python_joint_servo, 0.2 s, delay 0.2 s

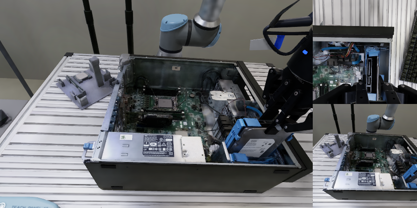R joints 89 -76 87 -101 -90 90, 585 126 242, 0 0 -100, 100 -3 0, 24. Camera 770 -110 476, -70 6 -71, 2 100 6
arm.servo_j([1.553, -1.319, 1.523, -1.760, -1.570, 1.573])
arm.gripper.move(0.024)

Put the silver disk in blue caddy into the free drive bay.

arm.servo_j([1.552, -1.277, 1.632, -1.909, -1.570, 1.573])
arm.gripper.move(0.000)
